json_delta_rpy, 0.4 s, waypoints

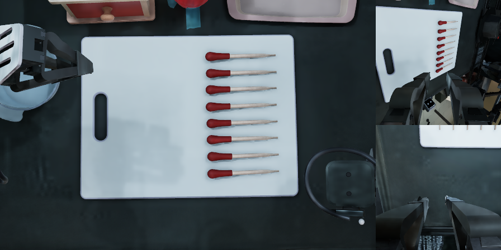R -165 -270 138, -1 6 -100, 100 0 -1, 17. L -22 120 191, -10 -70 -70, 5 -71 70, 24. Camera -129 -5 714, 7 -2 -100, -2 -100 2

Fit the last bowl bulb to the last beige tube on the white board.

{"right": {"position": {"x": 1.6, "y": -1.5, "z": -3.0}, "rotation": {"roll": -0.4, "pitch": -0.5, "yaw": 0.2}, "grip": 0.29}, "left": {"position": {"x": 0.1, "y": -0.1, "z": 0.1}, "grip": 0.39}}
